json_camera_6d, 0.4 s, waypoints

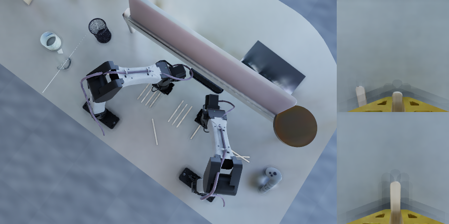R 181 50 948, 0 14 99, 81 58 -8, 5. L -27 -125 970, -3 13 99, 81 58 -6, 5. Camera 964, -1 -12 -99
{"right": {"position": [0.181, 0.050, 0.948], "rotation": [0.585, -0.803, 0.111, 0.811, 0.580, -0.078], "gripper": 0.005}, "left": {"position": [-0.027, -0.125, 0.970], "rotation": [0.582, -0.804, 0.122, 0.813, 0.580, -0.056], "gripper": 0.005}}

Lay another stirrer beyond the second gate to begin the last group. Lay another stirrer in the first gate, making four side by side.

{"right": {"position": [0.181, 0.048, 0.946], "rotation": [0.585, -0.805, 0.105, 0.811, 0.580, -0.073], "gripper": 0.000}, "left": {"position": [-0.025, -0.126, 0.968], "rotation": [0.595, -0.796, 0.112, 0.804, 0.592, -0.062], "gripper": 0.000}}
